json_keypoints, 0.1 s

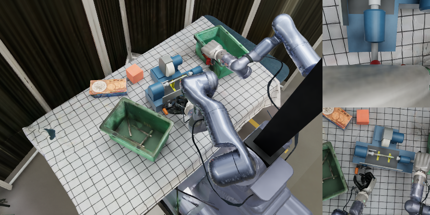R 481 -255 158, 8 0 -100, 98 -17 8, 22, tips -12 96 116, -28 116 142, -27 72 89, -41 85 76, -54 84 63. L 407 75 94, 57 65 -50, 27 -72 -63, 33, tips 2 97 116, 18 127 137, 22 85 85, 38 88 75, 62 88 84. Camera -26 490 1081, 41 -34 -85, -63 -77 0
{"right": {"points": [470.8, -254.7, 277.7, 460.2, -251.2, 156.4, 501.7, -258.3, 159.9], "thumb": [-11.8, 95.6, 115.7], "index": [-28.3, 115.8, 142.3], "middle": [-27.2, 71.7, 88.6], "ring": [-41.1, 84.5, 76.3], "little": [-54.3, 83.9, 62.8]}, "left": {"points": [338.8, -3.6, 154.3, 414.4, 55.5, 77.5, 399.7, 94.1, 111.3], "thumb": [1.6, 96.7, 116.1], "index": [18.1, 126.6, 136.8], "middle": [22.0, 85.1, 84.8], "ring": [37.6, 88.2, 75.0], "little": [62.1, 88.0, 84.3]}}

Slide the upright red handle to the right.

{"right": {"points": [470.1, -257.4, 277.5, 449.6, -253.1, 155.3, 510.9, -264.0, 160.6], "thumb": [-12.2, 94.8, 117.0], "index": [-28.3, 116.9, 142.7]}, "left": {"points": [347.1, -6.2, 176.5, 413.9, 57.2, 95.2, 393.5, 95.7, 125.8], "thumb": [1.4, 97.2, 115.4], "index": [18.0, 125.8, 136.6], "middle": [21.9, 85.1, 84.8], "little": [62.1, 88.0, 84.4]}}
